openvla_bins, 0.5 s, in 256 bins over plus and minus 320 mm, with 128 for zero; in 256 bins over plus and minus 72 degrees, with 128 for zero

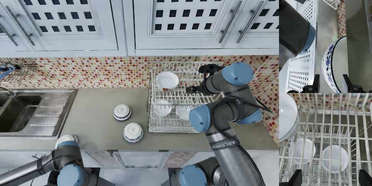R 311 -4 712, 0 17 99, 100 -3 0, 88. L -561 480 923, 39 -90 -21, 4 -21 98, 39. Camera 983, -2 -63 -78

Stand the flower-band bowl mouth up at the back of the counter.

128 128 128 128 128 128 255 132 129 128 134 129 122 115
